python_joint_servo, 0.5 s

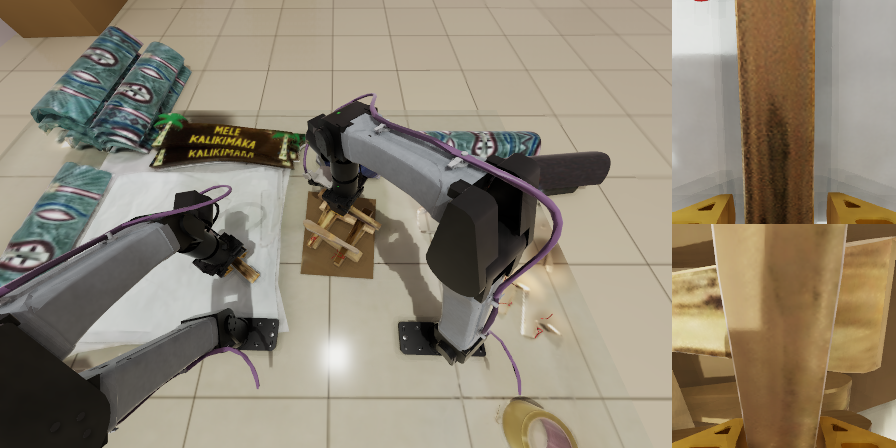R joints 37 122 106 -77 0 -20, 317 -12 93, -4 -4 -100, 84 -54 -1, 23. L joints 13 76 35 -49 0 -42, 177 291 20, 0 0 -100, 83 -56 0, 32. Camera 60 6 563, 40 1 -92, 2 -100 0
right.servo_j([0.652, 2.127, 1.846, -1.352, 0.008, -0.355])
right.gripper.move(0.023)
left.servo_j([0.233, 1.328, 0.615, -0.858, 0.000, -0.741])
left.gripper.move(0.032)

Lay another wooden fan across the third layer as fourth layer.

right.servo_j([0.654, 2.141, 1.813, -1.320, 0.019, -0.385])
right.gripper.move(0.017)
left.gripper.move(0.031)
